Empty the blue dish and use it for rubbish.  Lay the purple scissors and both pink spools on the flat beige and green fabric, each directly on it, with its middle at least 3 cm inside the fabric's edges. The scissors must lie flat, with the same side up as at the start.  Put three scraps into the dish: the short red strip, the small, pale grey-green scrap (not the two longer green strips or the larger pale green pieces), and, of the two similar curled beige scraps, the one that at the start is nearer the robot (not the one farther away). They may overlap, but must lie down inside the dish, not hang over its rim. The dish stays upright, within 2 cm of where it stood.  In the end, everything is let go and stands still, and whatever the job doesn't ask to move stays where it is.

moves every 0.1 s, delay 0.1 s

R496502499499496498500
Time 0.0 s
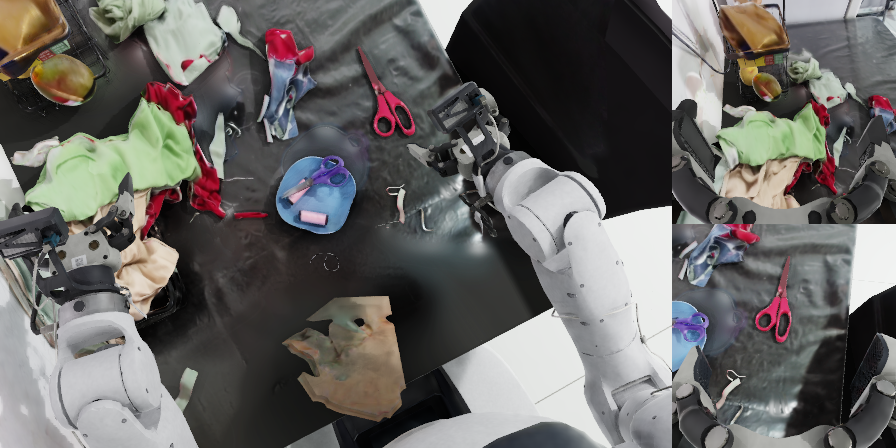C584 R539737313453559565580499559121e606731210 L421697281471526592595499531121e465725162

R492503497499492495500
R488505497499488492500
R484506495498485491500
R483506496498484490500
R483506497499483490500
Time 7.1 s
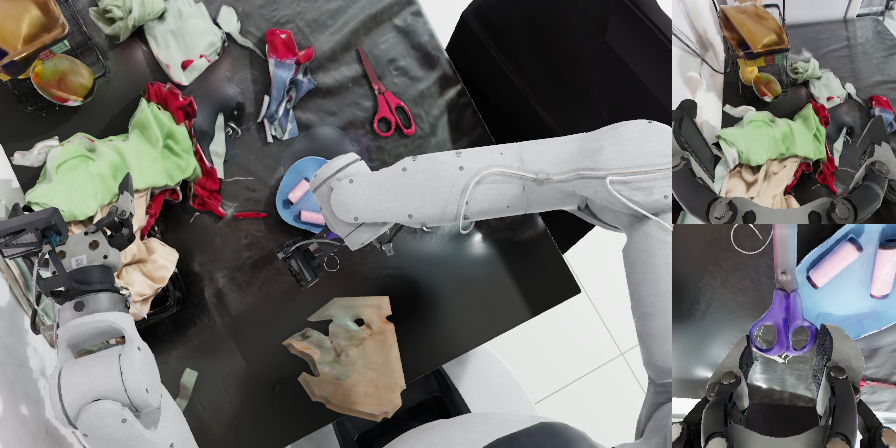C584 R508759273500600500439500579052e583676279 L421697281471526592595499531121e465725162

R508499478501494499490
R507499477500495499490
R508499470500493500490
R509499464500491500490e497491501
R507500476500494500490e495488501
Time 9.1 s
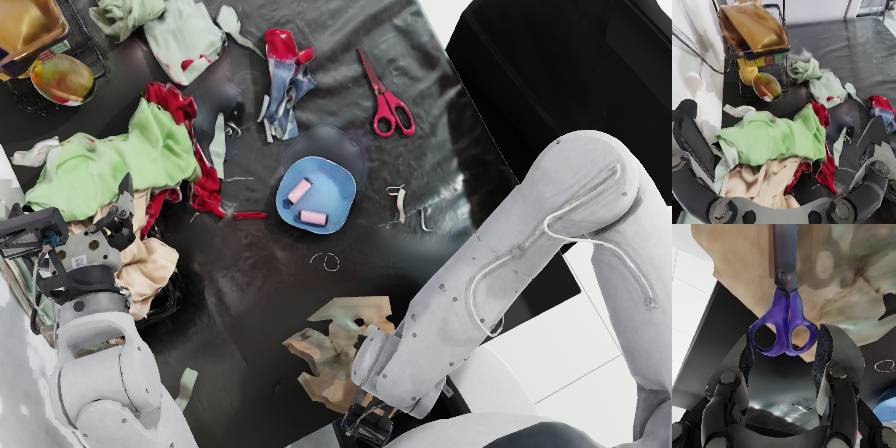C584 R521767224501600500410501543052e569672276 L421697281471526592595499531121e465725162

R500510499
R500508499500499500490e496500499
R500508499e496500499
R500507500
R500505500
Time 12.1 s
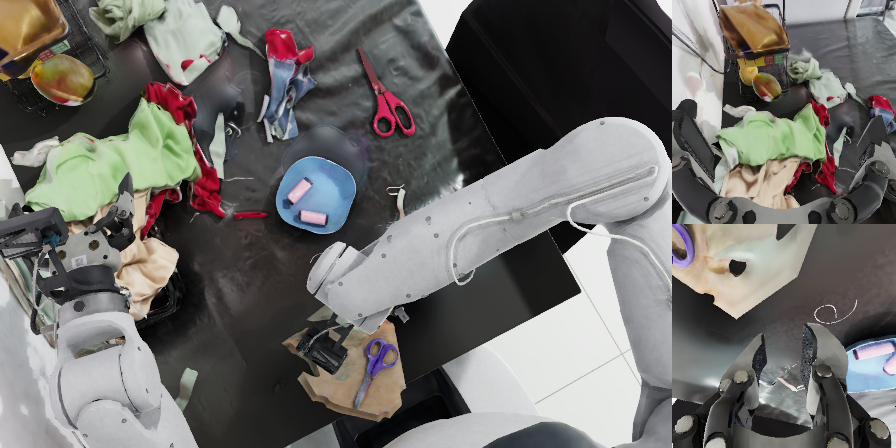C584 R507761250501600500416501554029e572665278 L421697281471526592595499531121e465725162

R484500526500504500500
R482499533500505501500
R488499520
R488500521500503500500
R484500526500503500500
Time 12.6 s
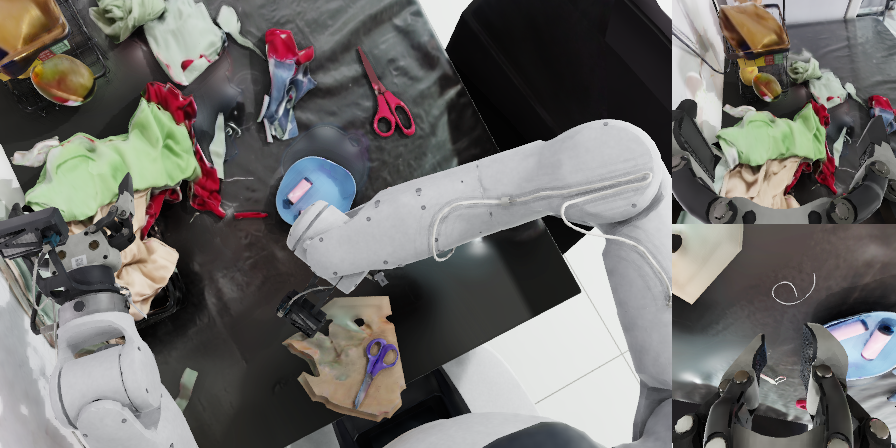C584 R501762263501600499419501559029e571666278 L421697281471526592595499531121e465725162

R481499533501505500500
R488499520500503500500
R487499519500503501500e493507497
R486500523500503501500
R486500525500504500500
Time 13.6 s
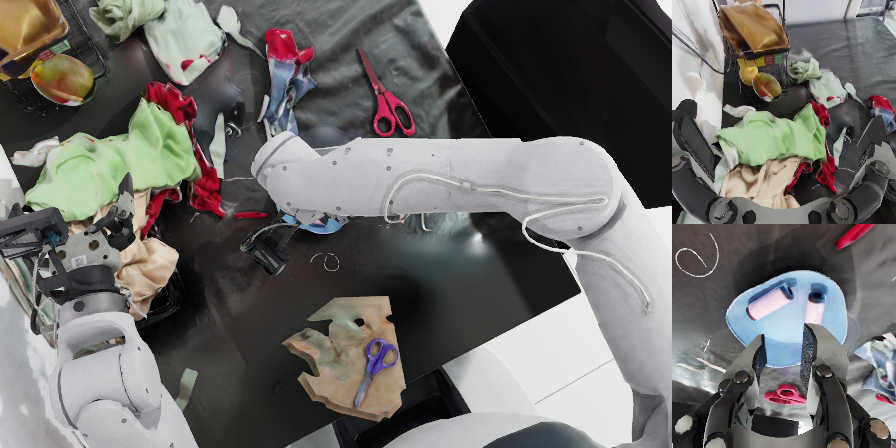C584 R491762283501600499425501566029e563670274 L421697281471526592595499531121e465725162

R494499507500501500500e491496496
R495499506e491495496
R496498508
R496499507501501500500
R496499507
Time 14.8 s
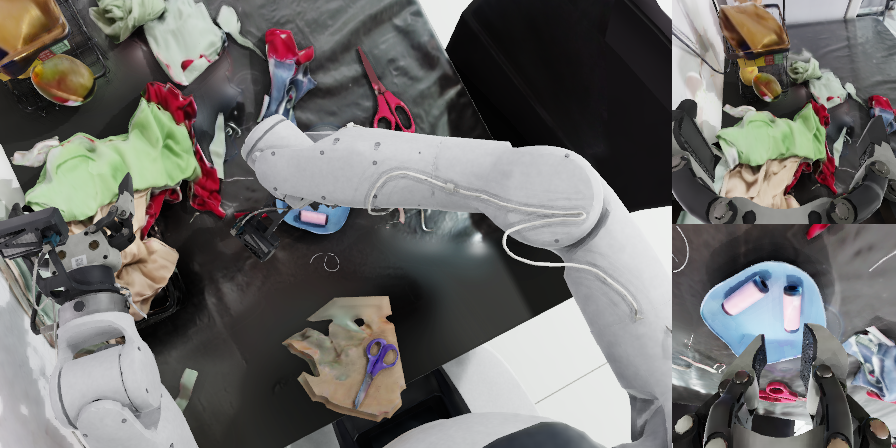C584 R487762288500600500426500567029e558670272 L421697281471526592595499531121e465725162

R499523503
R499522501
R500518501
R500515499
R500510499
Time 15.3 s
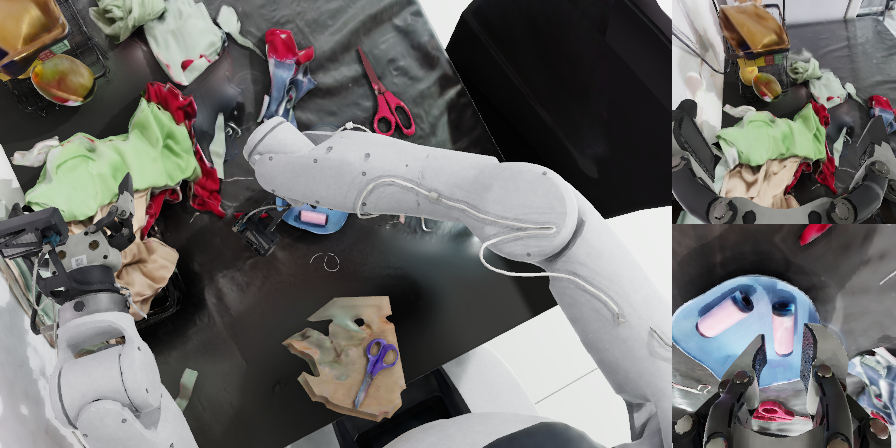C584 R486772290500600500426500568029e555676268 L421697281471526592595499531121e465725162

R500506499e494498497
R500502500500500500471e495495498
R500499503501500499471
R499499502501500500485
R499500501500500500485
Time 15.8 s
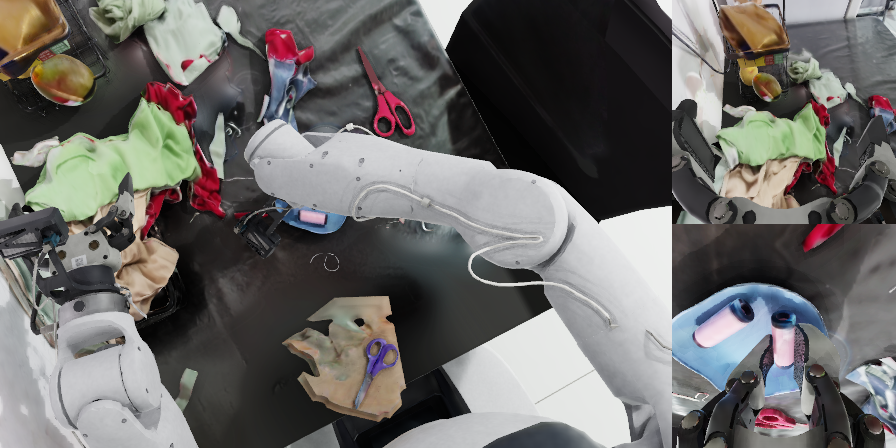C584 R486774290501600499426501568016e553676267 L421697281471526592595499531121e465725162

R500500500500500500485
R500487500
R501475499
R500468497
R502468492
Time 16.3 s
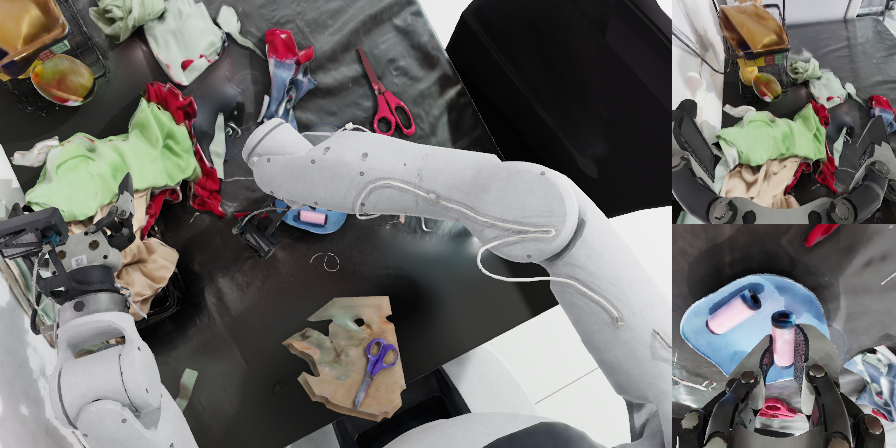C584 R487768289501600499426501568016e555672269 L421697281471526592595499531121e465725162

R501481494
R500493500
hold
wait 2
R503499487500502500490
R506499474500503500490
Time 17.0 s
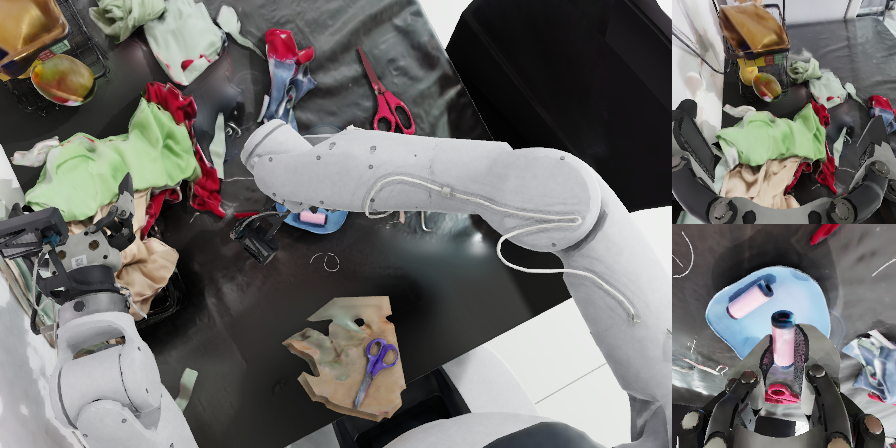C584 R487762286501600500427500568016e558667272 L421697281471526592595499531121e465725162

R508499465499503500490
R509499465500504500490
R509499464500503500490
R505499475
R505499476499502500490
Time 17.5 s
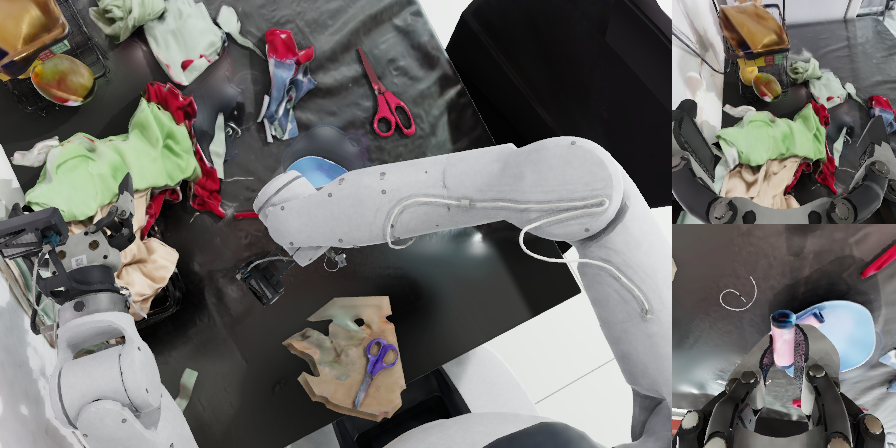C584 R491762271500600500432500573016e562665274 L421697281471526592595499531121e465725162

R507498471500505500490
R508499463500504500490e505507502
R505499475e504508501
R506500473498502500490
R507499469500504500490
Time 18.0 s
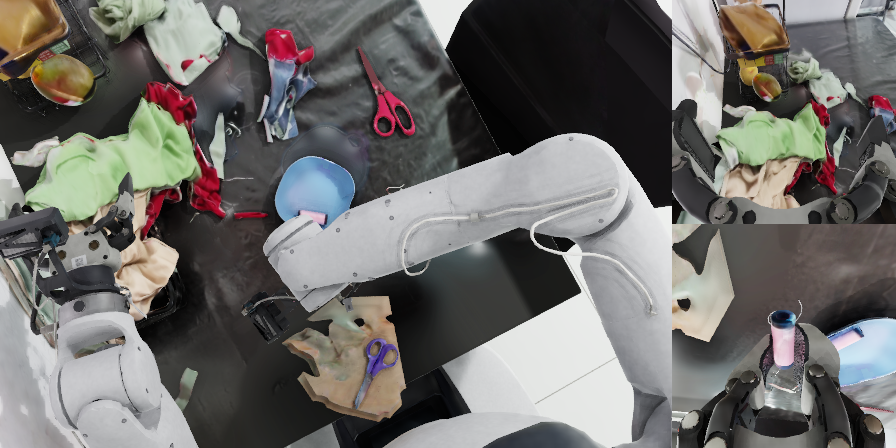C584 R494761256501600500437500578016e563666275 L421697281471526592595499531121e465725162

R508499462499503500490
R505500473
R505500474499502500490
R507499468500504500490
R508499460499503500490
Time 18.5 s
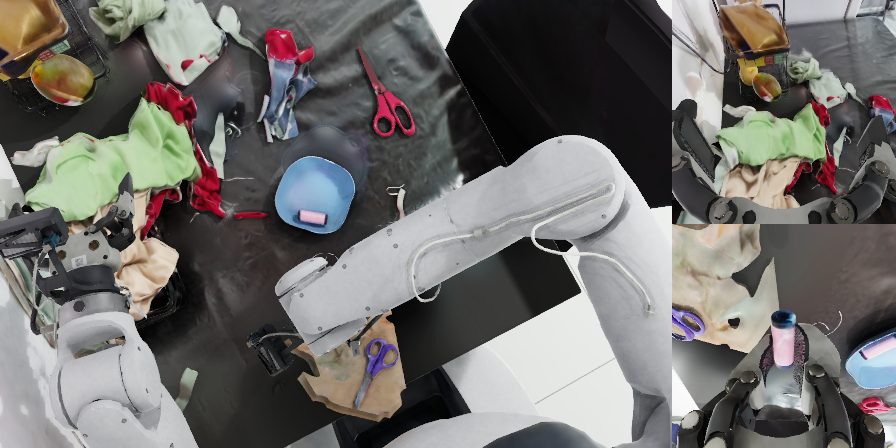C584 R497761244500600500442500582016e563667274 L421697281471526592595499531121e465725162

R505500472
R506500473500502500490
R507499468500504500490e488499494
R508499461499502500490e485499492
R505500475
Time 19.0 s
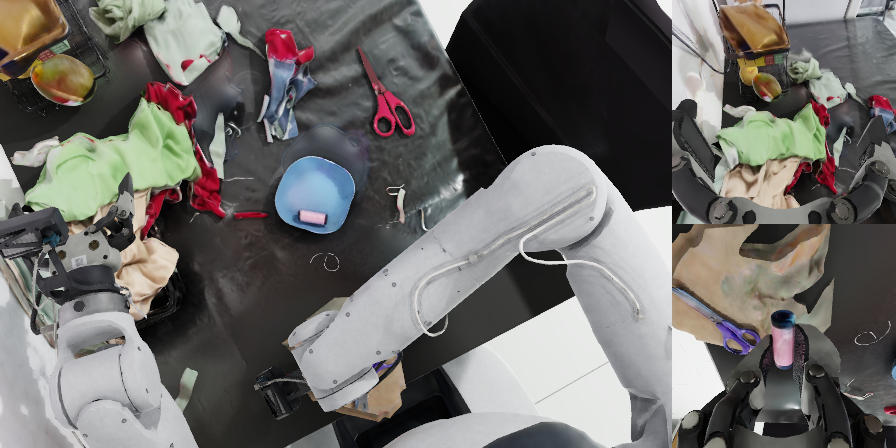C584 R501761226500600500449500586016e558669272 L421697281471526592595499531121e465725162

R505506475500502500490
R506512472500505500490
R507513470499504500490
R506510476
R503512486499501500490e492505493
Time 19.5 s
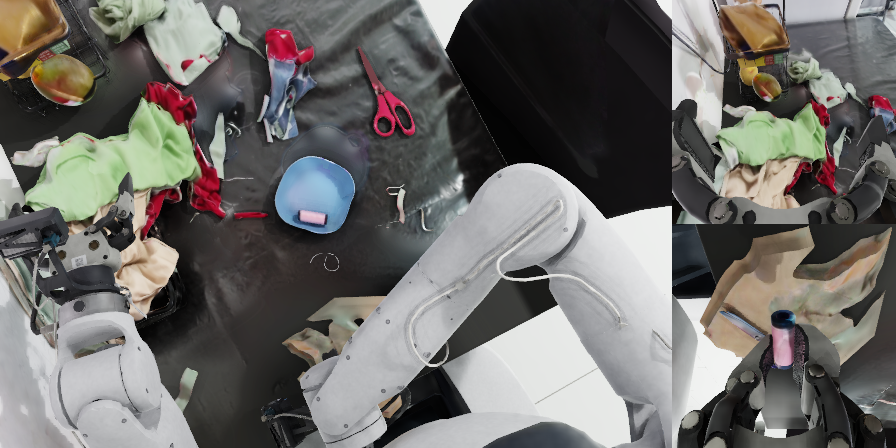C584 R504764215500600500455500589016e553672269 L421697281471526592595499531121e465725162

R501514494e494504495
R500513500
R500511499
R499509499
R499508499
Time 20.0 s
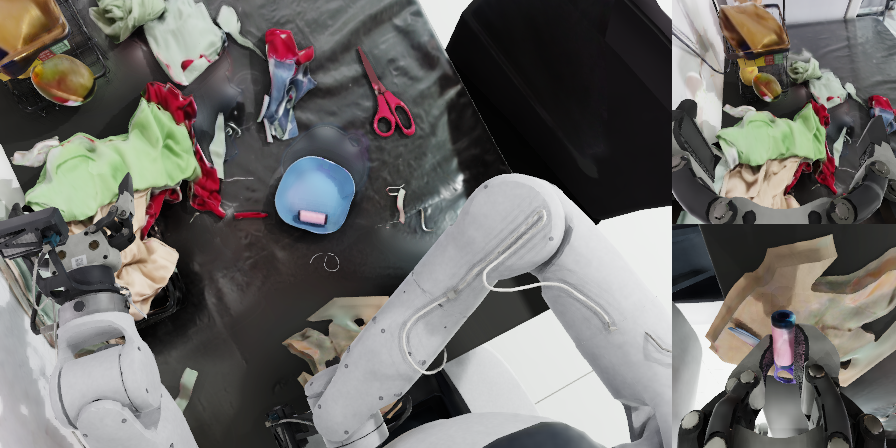C584 R505770211500600500456501590016e551675267 L421697281471526592595499531121e465725162

R499508499
R500506498
R500505499
R499504499
R499502500500501500514
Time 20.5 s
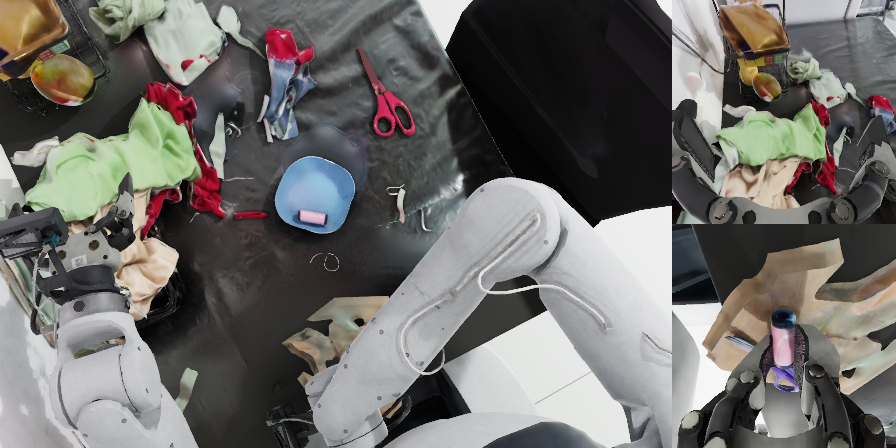C584 R505773211501600500456501590016e551676266 L421697281471526592595499531121e465725162

R499500499500500500512
R499500499500500500509
hold
hold
hold
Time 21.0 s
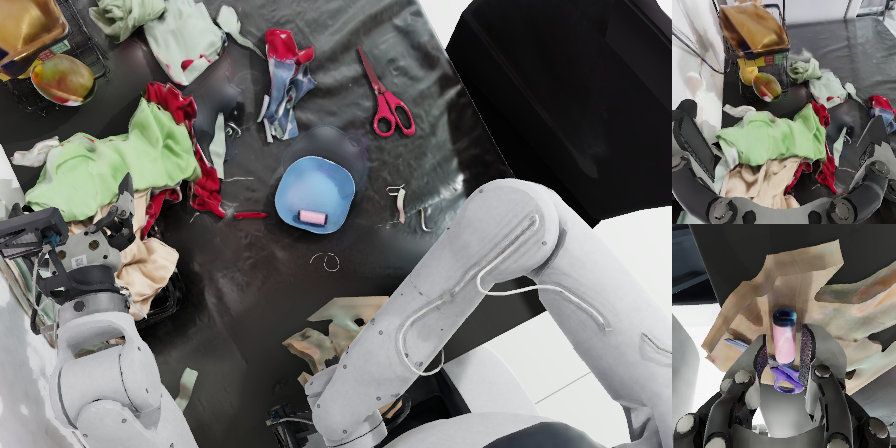C584 R505773211501600500456501590027e551676266 L421697281471526592595499531121e465725162

hold
R499486501
R499471501500502500500
R496472515499507501500
R495479528497510500500
R495483536497512500500
R493490537498511500500
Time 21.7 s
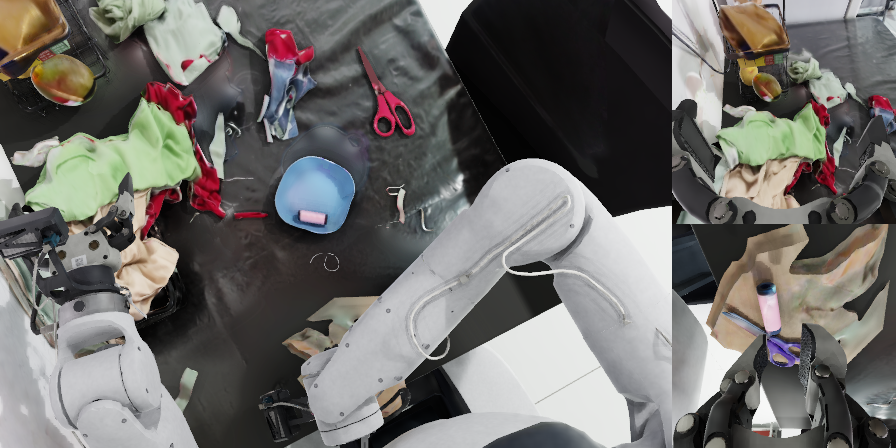C584 R504763215501600497463504593027e555672270 L421697281471526592595499531121e465725162

R494497538498509500500
R494499539498509500500
R495499529499507500500
R495499528499507500500
R495500532498508500500
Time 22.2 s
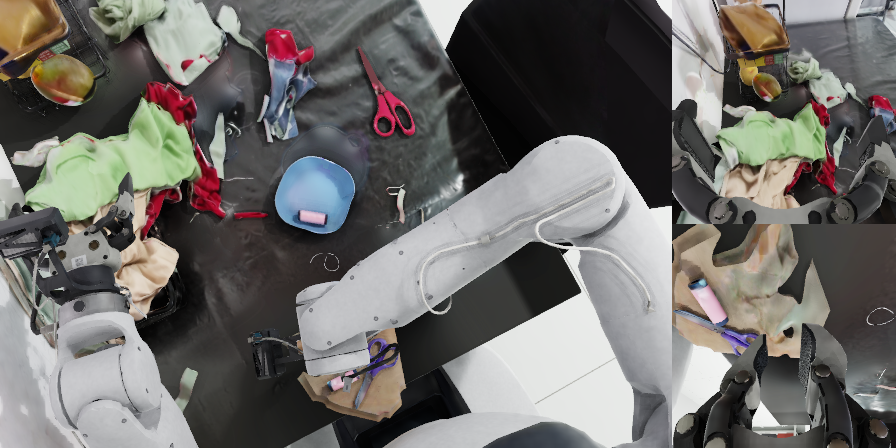C584 R501761233501600492479508598027e564670275 L421697281471526592595499531121e465725162

R494500539498510500500
R495500528499507500500
R496500528499507500500
R495500532498508500500
R495500539498509500500
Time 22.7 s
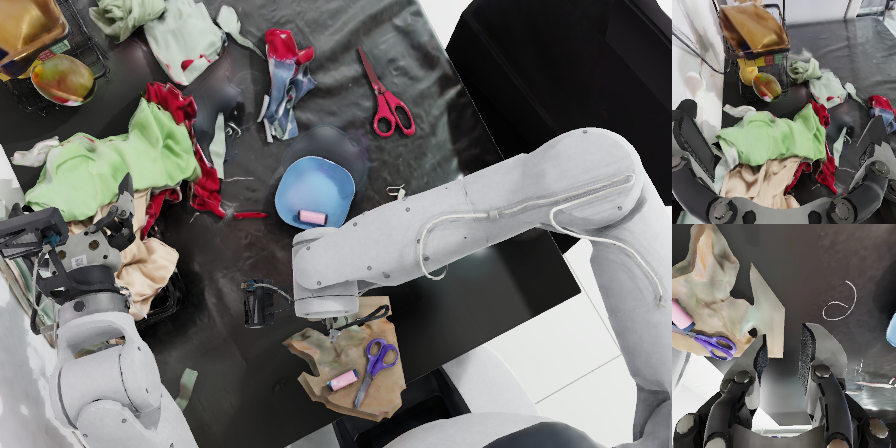C584 R498761248500599489492511599027e569670276 L421697281471526592595499531121e465725162

R496500527498506500500
R496500527499507500500
R496500530498508499500
R496500531498508499500
R496500526499506500500
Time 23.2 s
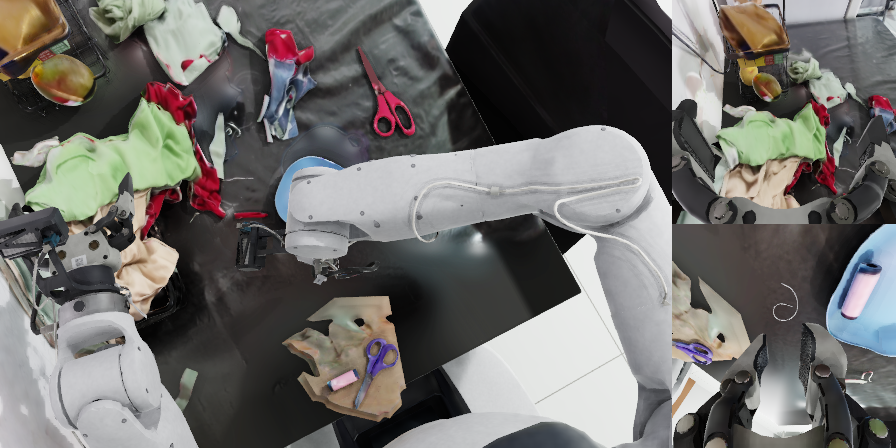C584 R496761264499599485505515599027e570671277 L421697281471526592595499531121e465725162

R497500515499503500500
R498500512499503500500
R498500511499503500500
R498500511500503500500e496495500
R498500509e496494500
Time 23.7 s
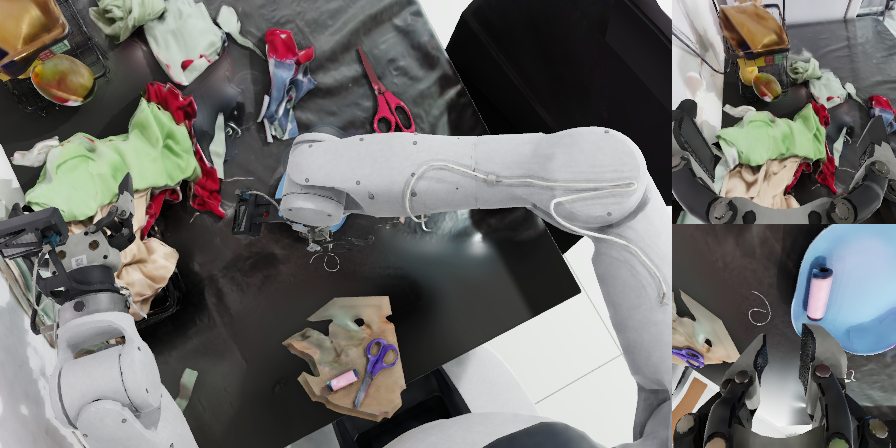C584 R495761272498599484511517598027e570672276 L421697281471526592595499531121e465725162

R499500510500501500500
R499500509500502500500
R499500508
R499500506499502500500
R499500505
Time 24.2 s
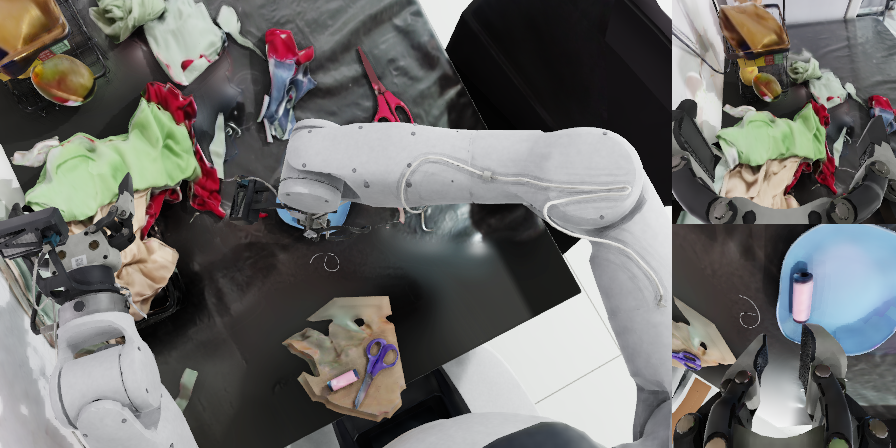C584 R494761276497599483514517598027e568670276 L421697281471526592595499531121e465725162

R500500503e497495500
Re497495500
hold
hold
hold
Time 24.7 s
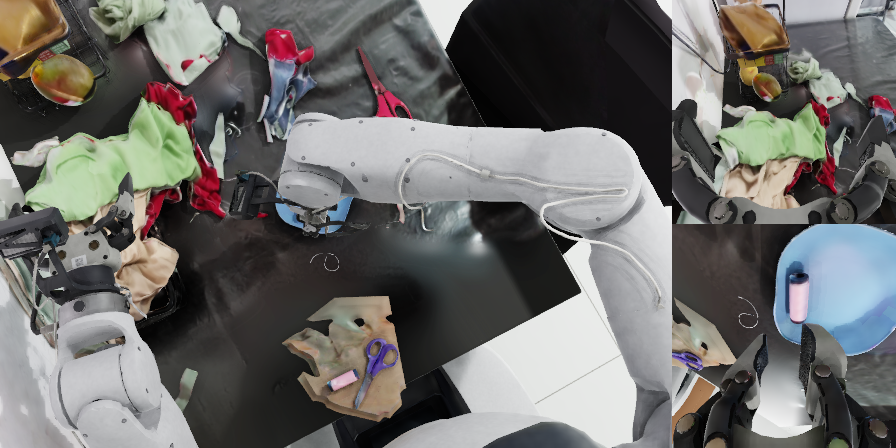C584 R494761277497598482516518597027e567670276 L421697281471526592595499531121e465725162

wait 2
R499510503
R498520505501500499500
R500525505
R499524502
R500520501
R501516500
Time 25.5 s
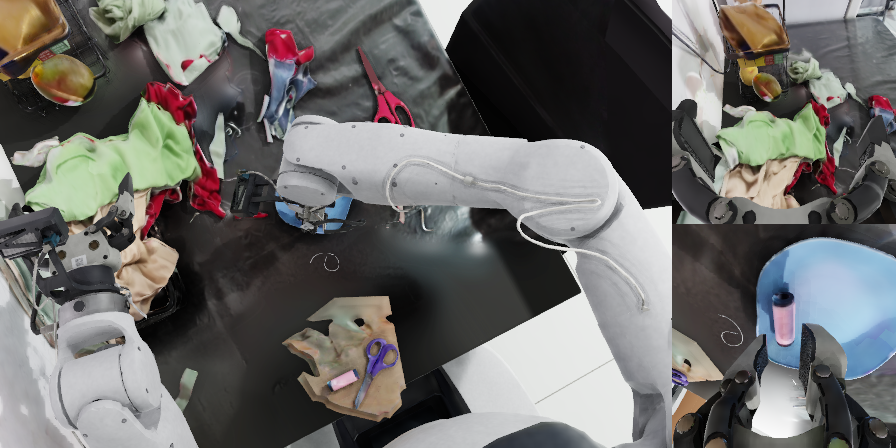C584 R493769279498599483516517597027e564674274 L421697281471526592595499531121e465725162

R501511500
R500507500
R500504500500500500473
R500502500500500500473
R501501500500500500485
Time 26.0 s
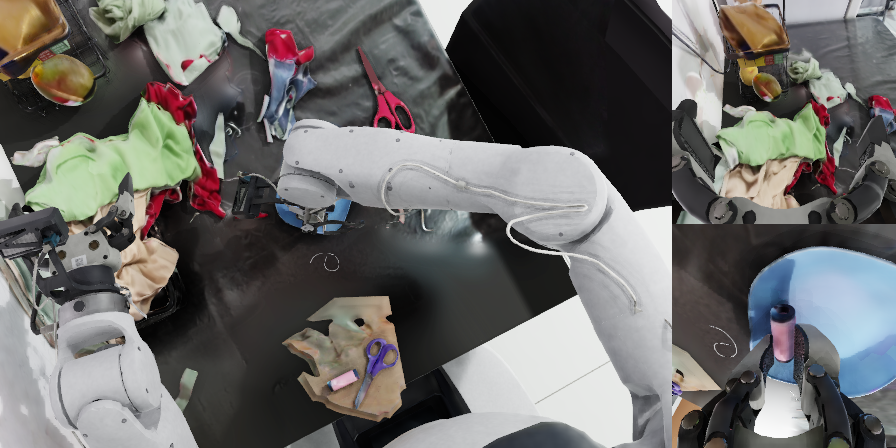C584 R493774279498599483516517597016e563676273 L421697281471526592595499531121e465725162

R501501500500500500485
R501501500500500500485
R501489500
R501477499
R500469495
R501469490
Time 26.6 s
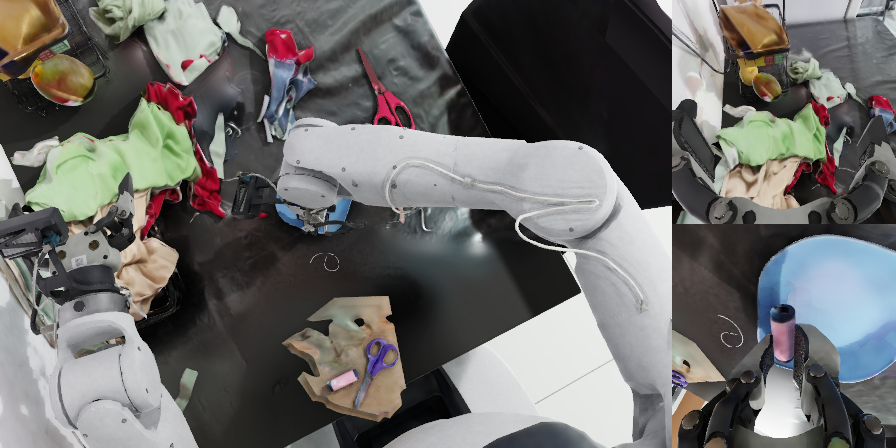C584 R493768278498599483516517597016e564674274 L421697281471526592595499531121e465725162

R501481493
R500493499
hold
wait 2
R503499489500497500490
R506498477500494500490
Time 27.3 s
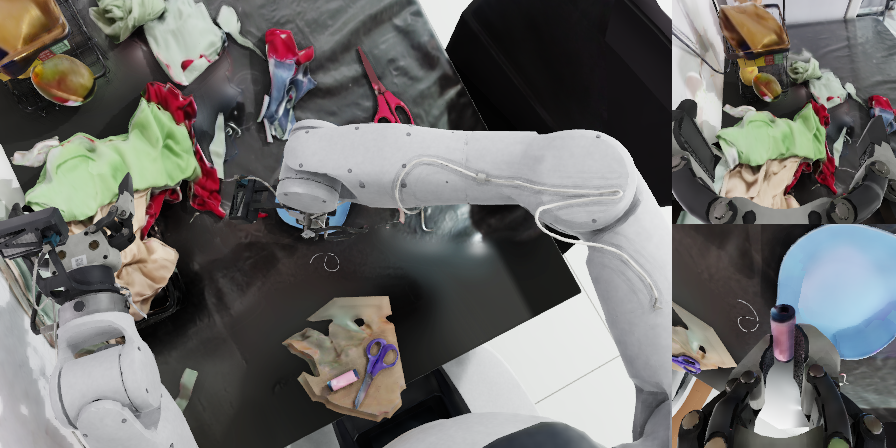C584 R494762276498599483515517597016e567670276 L421697281471526592595499531121e465725162

R507498469500491500490
R508499467500490500490
R507499469500490500490
R508499468500490500490
R508498466500490500490
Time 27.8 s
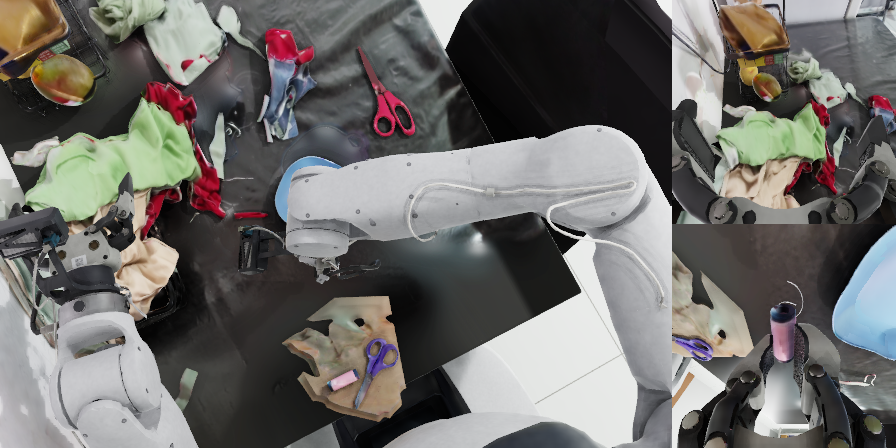C584 R497762261500599483501517599016e569668277 L421697281471526592595499531121e465725162

R508499467499491500490
R507499467500490501490
R508499465500490500490
R508498465500490500490
R507499466500490500490
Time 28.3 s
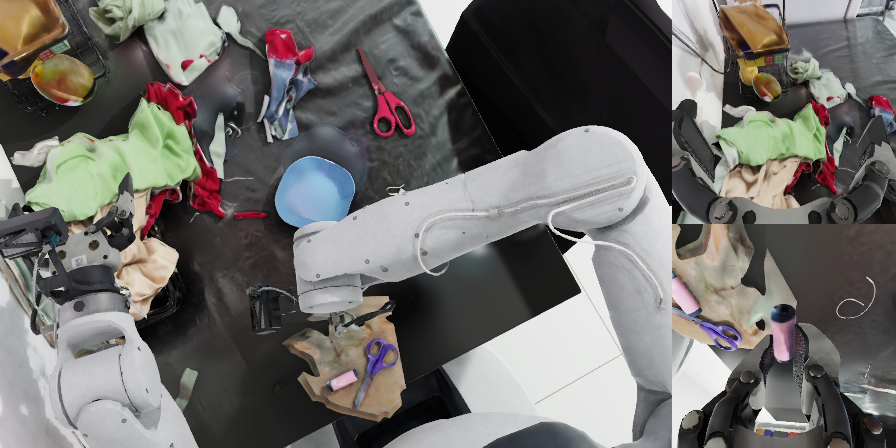C584 R501761244503598483485518597016e568667277 L421697281471526592595499531121e465725162

R508500464500489500490e493506497
R507500465500489500490e492507496
R507507467499489500490
R505512474499489500490
R506514478499490500490
